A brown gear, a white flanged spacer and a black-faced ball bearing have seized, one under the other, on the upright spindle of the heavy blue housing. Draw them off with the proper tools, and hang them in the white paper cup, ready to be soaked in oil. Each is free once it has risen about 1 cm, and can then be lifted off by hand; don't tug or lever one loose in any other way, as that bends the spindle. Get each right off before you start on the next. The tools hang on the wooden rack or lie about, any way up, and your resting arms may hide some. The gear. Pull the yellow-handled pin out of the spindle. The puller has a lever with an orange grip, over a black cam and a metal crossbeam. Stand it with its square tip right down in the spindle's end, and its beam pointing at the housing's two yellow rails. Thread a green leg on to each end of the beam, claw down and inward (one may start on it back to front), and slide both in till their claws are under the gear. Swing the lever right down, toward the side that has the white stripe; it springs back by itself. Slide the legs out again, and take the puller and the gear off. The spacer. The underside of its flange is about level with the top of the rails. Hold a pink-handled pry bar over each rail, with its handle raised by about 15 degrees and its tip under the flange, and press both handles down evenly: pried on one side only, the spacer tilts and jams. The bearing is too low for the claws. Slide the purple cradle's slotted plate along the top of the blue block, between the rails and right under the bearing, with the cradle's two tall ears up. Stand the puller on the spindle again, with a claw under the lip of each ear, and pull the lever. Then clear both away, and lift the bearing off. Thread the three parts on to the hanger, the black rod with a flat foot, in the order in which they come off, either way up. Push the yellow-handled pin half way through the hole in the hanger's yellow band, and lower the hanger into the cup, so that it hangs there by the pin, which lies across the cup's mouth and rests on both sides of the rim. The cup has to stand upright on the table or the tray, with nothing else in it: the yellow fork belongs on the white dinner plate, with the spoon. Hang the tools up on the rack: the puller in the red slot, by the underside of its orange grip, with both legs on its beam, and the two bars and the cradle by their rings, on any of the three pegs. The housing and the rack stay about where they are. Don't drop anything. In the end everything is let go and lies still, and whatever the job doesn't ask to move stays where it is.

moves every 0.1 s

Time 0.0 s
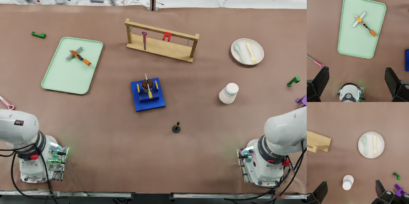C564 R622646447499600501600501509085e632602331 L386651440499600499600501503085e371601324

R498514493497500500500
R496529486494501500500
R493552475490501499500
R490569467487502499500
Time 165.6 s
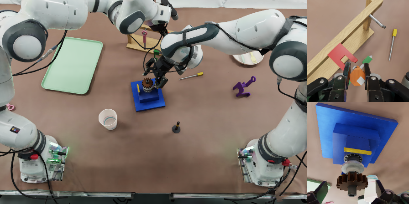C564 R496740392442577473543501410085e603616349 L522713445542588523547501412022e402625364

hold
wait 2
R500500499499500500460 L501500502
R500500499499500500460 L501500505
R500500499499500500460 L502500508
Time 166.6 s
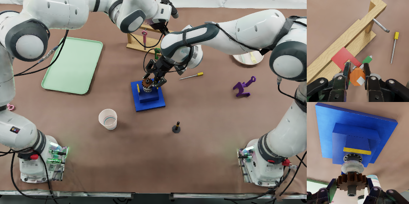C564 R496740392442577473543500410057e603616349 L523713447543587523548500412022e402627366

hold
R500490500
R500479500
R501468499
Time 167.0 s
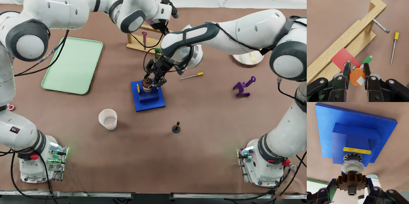C564 R496739392442576472543500410057e603616349 L523713447543587523548500412022e402627366

R501458499 L498500499
R510455486501496500490 L498500499
R518455474501492500490
R536472453501479499490
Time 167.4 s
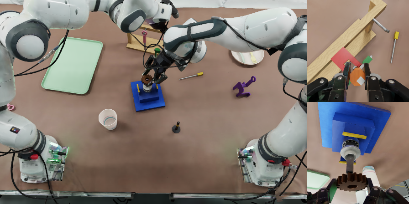C564 R496728388441574468547499411057e607612344 L523713447542588523547500412022e402627366

R554491437501467499490
R567507428502457499490
R573516428502453500490
R571518429502452501490
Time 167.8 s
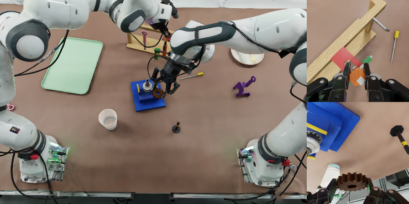C564 R511729367458573446577498437057e611609339 L523714447542588523547501412022e402627366

R568517430502453501490
R562514436503456502490
R558511442503460502490
R548511456503468502490
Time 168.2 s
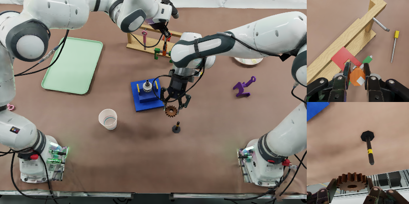C564 R526734347482571432596499474057e611608337 L523714447542588523547501412022e402627366

R540513467504474501490
R529518481504482501490
R520523490504488501490
R514518497504493501490
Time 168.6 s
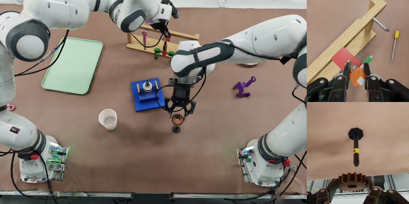C564 R532738340492571430599499488057e610608336 L523714447542588523547501412022e402627366

R509515501504495501490
R507511502503495501490
R505509502503495500490
R505508503503496500490
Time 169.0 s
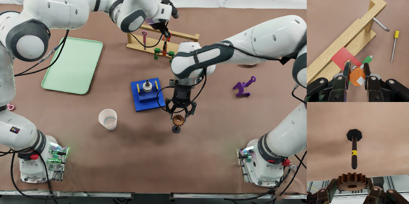C564 R533739340493572431599500489057e610608337 L523714447542588523547501412022e402627366

R505508503503496500490
R505508502503496500490
R505508502503496500490
R505508502503496500490
R505508502503496500490
R505508502503496500490
R504507502502497501490
R502505501502497501490
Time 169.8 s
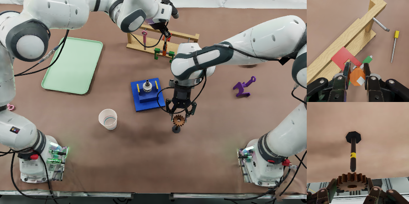C564 R534740340494573432600500491057e610608337 L523714447542588523547501412022e402627366

R502503501
R502501502
R501501502
R501500502
R501500502
R501500502
R501500502
R501500502
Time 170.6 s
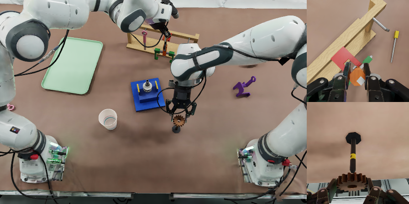C564 R534741340495573432600500493057e610608337 L523714447542588523547501412022e402627366

hold
hold
hold
hold
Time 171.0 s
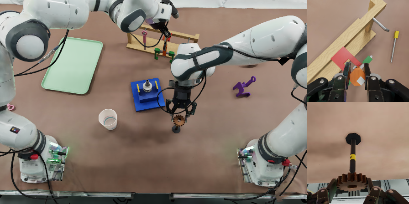C564 R534741341495574432600500493057e610608337 L523713447542588523547501412022e402627366

hold
L500500502
L501500504
L502500507
L503500510
L504500509
L506501510
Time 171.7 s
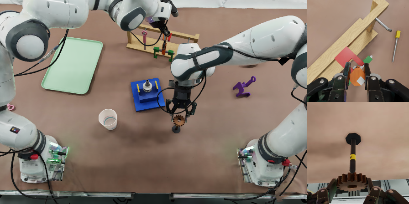C564 R534741341495574432600500493057e610608337 L522713449541588523547501412022e402627366

L508503511
L508503512
L509503515
L510504518
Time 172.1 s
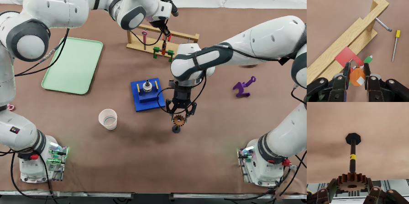C564 R534741341495574432600500493057e610608337 L522712449540589522547501412022e403627366

L510503519502501498490
L509504519
L508505516
L507505514
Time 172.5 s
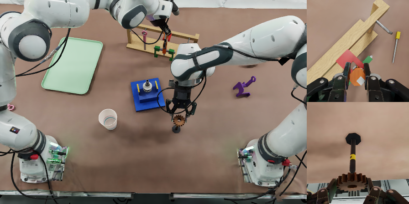C564 R534741341495574432600500493057e610608337 L523712450541589522546501411022e403628367

L506505514
L506505513
L505505512
L505506509
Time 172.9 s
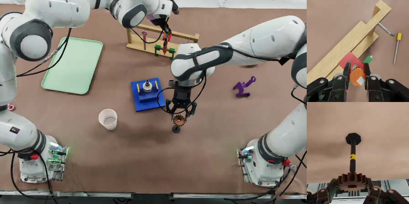C564 R534741341495574433600500493057e610608337 L523712452542588522546501411022e403629368

L504505507
L504505506
L504505506
L504505506
L504505506
L504505506
L504505506
L504505506
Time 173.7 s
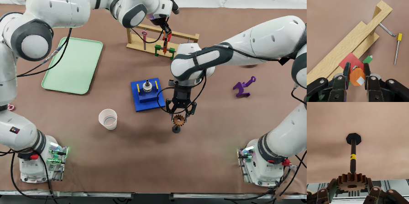C564 R534741341495574433600501493056e610608337 L523712452542588522546500411022e404630368

L504504505
L503502503
L503500501
L503499500
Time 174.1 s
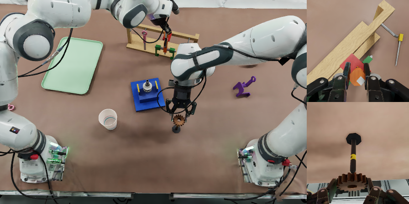C564 R534741341495574433600501493056e610608337 L524714453542588522546500411022e404631369

L503499500
L503499500
L502499500
L502499500
L502499500
L502499500
L502499500
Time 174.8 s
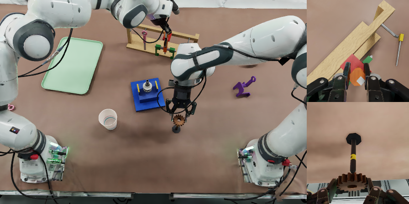C564 R534741341495574433600501493056e610608337 L524714454542588523546501411022e404631369

L502499499
L502499499
L502500498
L501500498
hold
R501504499499501498490 L501503499
R501507499498502497490 L501506499
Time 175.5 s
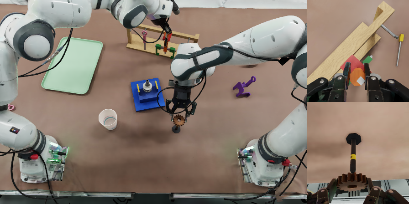C564 R534741341495574433600500493056e610608337 L524713454542588523546502411022e404631369

R501513499498502497490 L501508499
R500519500498501497490 L501510498
R498525500 L501508498
R496530500 L501505498
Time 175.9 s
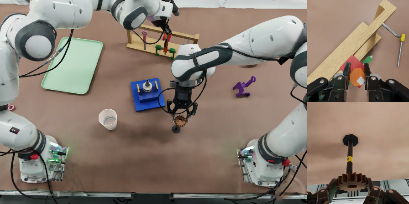C564 R536743341496573432600499493056e609609338 L524716454542588523545502411022e405632369

R493537500 L500502498
R492541500 L500502497
R492549501 L500502497499499500529
R492559501 L500502497499499500529
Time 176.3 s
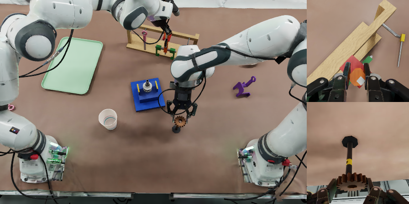C564 R536744341496573431600498493057e608610339 L525716454542588523545502411026e405632369

R492568501 L500502497499499500529
R492578501 L499502497499499500520
R492584501 L499503497499499500508
R500500500500500500490 L500500500500500500500
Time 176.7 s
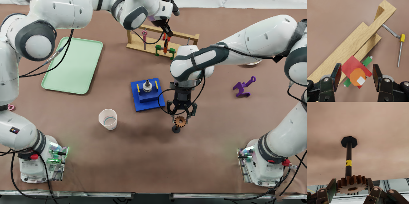C564 R536745341497571430600497493058e608610341 L525715454542587524545502411051e405632369

R500500500
R500502499
R501502499
R500502499 L499502499
R500502499 L499502499
R499501499499500499490 L499505496499499501500
R498499499499500498490 L498507494498499501500
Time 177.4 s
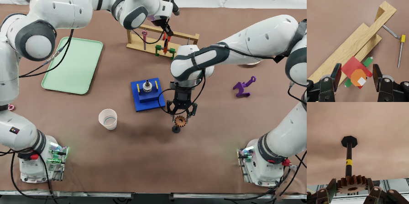C564 R536745341497571430600498493057e608610340 L525715454543587524545502411051e405632369

R496501499498500495490 L498507494
R493503499497500493490 L498505495
R491503500498501494490 L498504495
R489505501498501496490 L498502495
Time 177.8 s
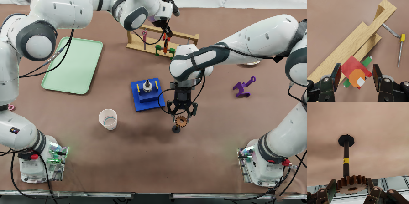C564 R537744340500571430600493493057e608610340 L525716454542588523545502411051e405633370

R490506501498501498490 L498502496
R491507501498501498490 L497502496
R491507501497501498490 L497502496
R491507501497501498490 L497502496
R491507501498501498490 L497502496
R491507501 L497502496
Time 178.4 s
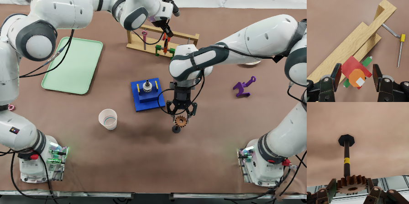C564 R537744340500571430599493493057e608610340 L525716454542588523546502411051e405633370

R491506501 L497502496
R491506501 L497501496
R491506501 L498500497
R491506501 L498499498
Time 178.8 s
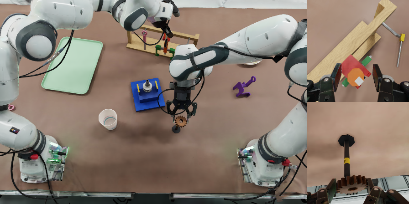C564 R537744340500571430599493493057e607611341 L525717453542588523546501411051e405633370

R491506501 L498499498
R492506501 L498498498
R494505500 L493488495
R497504500 L488477492
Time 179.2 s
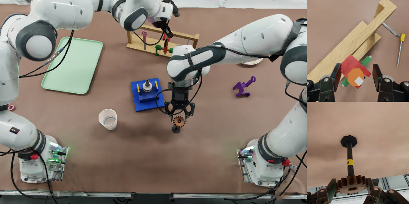C564 R535745340501570429599491492057e606612343 L525717454542588523546501411051e405632369

L488478492
L487481492
R501498500 L488488491
R501497500 L490493491
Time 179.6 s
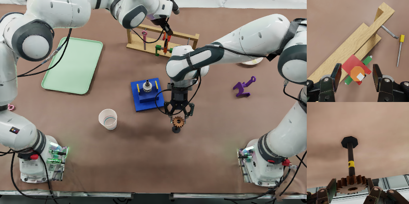C564 R534746340501570428599491492057e605613344 L524712454542587525546503411051e404630368

R502497500 L491496492
R502497500 L492496492
R502497500 L493495493
R502497500 L493494493
R502497500 L493494493
R502497500 L493494493
R502497500 L493494493
R502497500 L493494493
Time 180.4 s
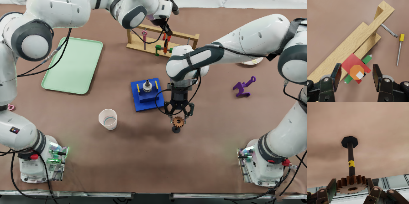C564 R534746340501570428599491492057e605613344 L523713453542588524546503411051e404630368

R502498500 L493495494
R502498500 L495496495
R502499500 L497498497
R502500499 L499499497
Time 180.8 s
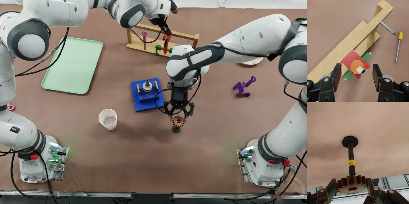C564 R534745341501570428599491492057e605613343 L522711452541588524547502412051e402628367

R502500499 L500500498
R502500499
R502500499
R502500499
R502501499
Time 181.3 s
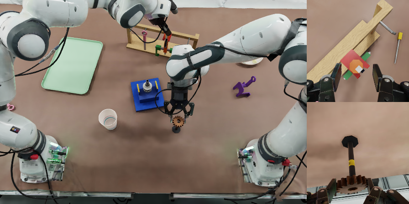C564 R534745341501570428599491492057e605613343 L522711452541588523547501412051e402628367

R502501499
R502501499
R502501499
R502501499
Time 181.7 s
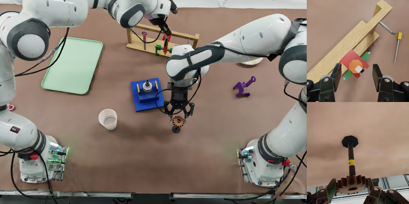C564 R534745341501570428599491492057e606612343 L522711452542588523547501412051e402628367

R502501499 L489494495499499500500
R502501499 L477487490499498500500
L453487482497494501500
L433489475497491502500
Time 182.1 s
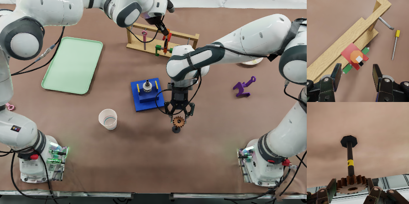C564 R535745340501570428599491492057e606612343 L518709450542588521548498412051e399625365

L416494470496488502500
L408497466497487502500
L405498465498486502500
L405498465498486502500
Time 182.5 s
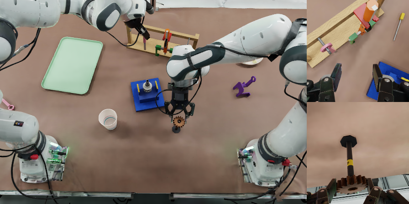C564 R535745340501570428599491492057e606612343 L494708442538591519558493419051e388612352

L407497466499486502500
L408495468499485502500
L409495471500484504500
L410496472499484505500
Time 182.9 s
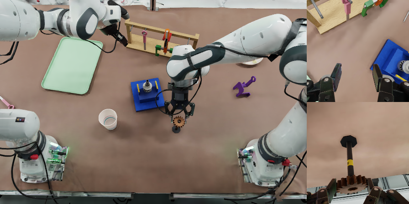C564 R535745340501570429599491492057e606612343 L464711430532593518570490429051e382603329

L409499474498483508500
L410500477498483509500
L411502480498482510500
L413504481497480510500
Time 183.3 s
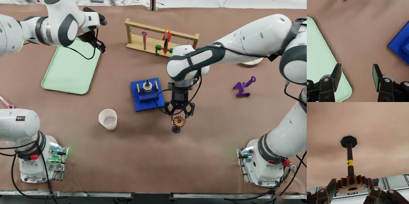C564 R535745340501570429599491492057e606612343 L436714423520596518581494442051e381601313

L414505481497479511500
L413506482497479513500
L412505483497480514500
L411505484497480514500
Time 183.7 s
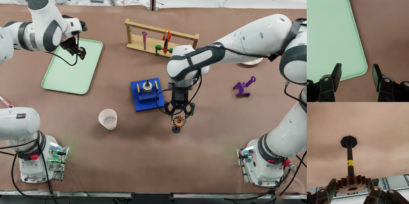C564 R535745340501570429599491492057e606612343 L409720416505599513591500459051e382602303

L411505485498480514500
L411505485498481515500
L412505485498481515500
L412504485497481515500
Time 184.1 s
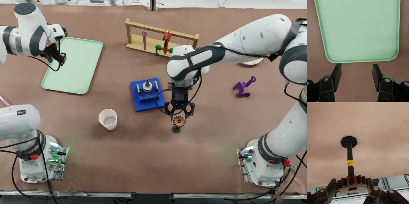C564 R535745340501570429599491492057e606612343 L382725409490599507597511477051e385603300

L413504486497481514500
L413505487498480514500
L415510484499477510500
L418515481500474507500
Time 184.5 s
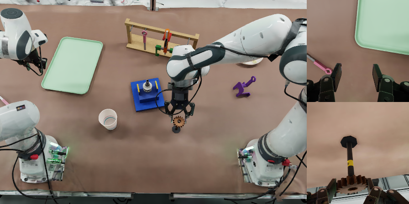C564 R535745340501570429599491492057e606612343 L356730401478598497598522497051e388603303

L424524477503469501500
L429532476506465497500
L433540474508462493500
L435546473509460491500
